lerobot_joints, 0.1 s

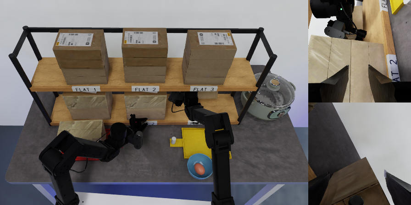R joints 14 128 85 29 3 -59, 625 -171 110, 94 17 -28, 33 -46 83, 89. L joints -37 97 38 49 3 82, 371 13 133, 74 -64 -21, -29 -1 -96, 30. Camera -246 -16 1084, 61 -1 -79, 2 -100 2
{"right_j1.pos": 13.5, "right_j2.pos": 127.8, "right_j3.pos": 85.2, "right_j4.pos": 29.2, "right_j5.pos": 2.7, "right_j6.pos": -59.4, "right_grip.pos": 98, "left_j1.pos": -36.8, "left_j2.pos": 97.0, "left_j3.pos": 38.3, "left_j4.pos": 49.2, "left_j5.pos": 2.6, "left_j6.pos": 82.1, "left_grip.pos": 33}

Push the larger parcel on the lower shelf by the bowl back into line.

{"right_j1.pos": 13.2, "right_j2.pos": 129.3, "right_j3.pos": 88.1, "right_j4.pos": 28.8, "right_j5.pos": 2.1, "right_j6.pos": -58.6, "right_grip.pos": 97, "left_j1.pos": -36.8, "left_j2.pos": 97.0, "left_j3.pos": 38.3, "left_j4.pos": 49.2, "left_j5.pos": 2.6, "left_j6.pos": 82.1, "left_grip.pos": 33}
